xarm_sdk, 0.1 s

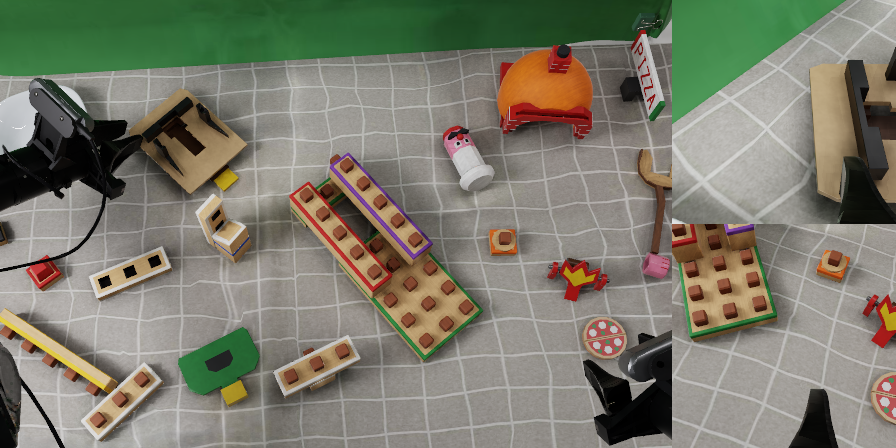R 243 -249 169, 66 24 -71, 34 -94 0, 57. L 591 273 56, 58 -63 -51, -74 -67 -1, 22. Camera 94 41 929, 38 -3 -92, -7 -100 0
right.set_servo_cartesian([243.4, -249.1, 168.8, -179.7, -44.4, 19.9])
right.set_gripper_position(486)
left.set_servo_cartesian([590.9, 272.6, 55.9, -178.8, -59.2, -49.0])
left.set_gripper_position(190)

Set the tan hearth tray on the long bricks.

right.set_servo_cartesian([243.7, -249.1, 169.1, -179.7, -44.4, 19.9])
right.set_gripper_position(489)
left.set_servo_cartesian([591.7, 269.6, 56.3, -179.4, -59.5, -48.5])
left.set_gripper_position(184)
